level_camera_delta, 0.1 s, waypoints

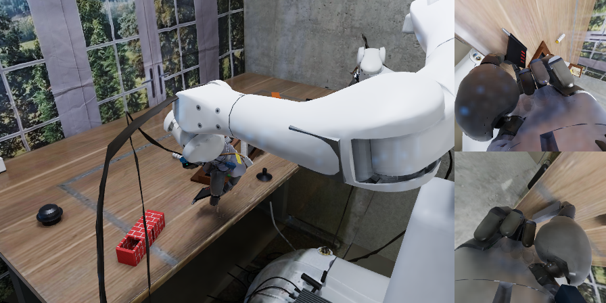R 515 509 1374, 0 100 1, -68 1 -73, 74, tips -79 -119 230, -81 -209 230, -38 -144 129, -10 -143 128, 2 -156 117. L -28 487 672, -44 89 15, 33 1 94, 20, tips -61 149 220, -61 179 222, -30 148 125, -9 148 127, 6 160 114. Camera 550, 0 48 88, 100 0 0

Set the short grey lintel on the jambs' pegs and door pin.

R500476504501500501485t500500500m500500500 L500500500501499501486i500500500
